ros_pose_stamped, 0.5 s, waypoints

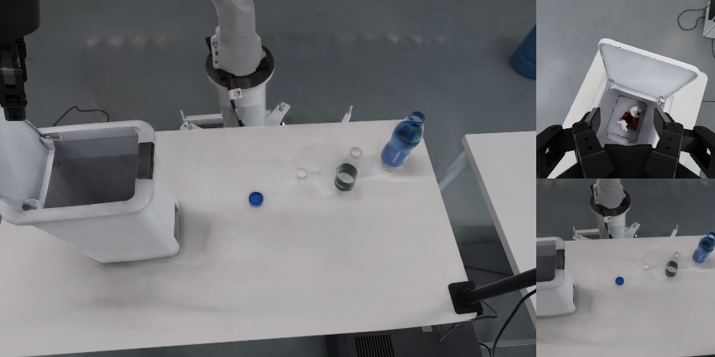R 491 -433 527, 6 -43 -90, -100 -10 -1, 60. Camera 898 -223 881, -44 16 -88, 33 94 1
pose: {position: {x: 0.4906, y: -0.4331, z: 0.5268}, orientation: {x: 0.721, y: -0.656, z: 0.170, w: 0.145}}
gripper: {position: 0.0602}

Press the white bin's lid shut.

pose: {position: {x: 0.4664, y: -0.5698, z: 0.5559}, orientation: {x: 0.568, y: -0.739, z: 0.228, w: 0.280}}
gripper: {position: 0.0604}
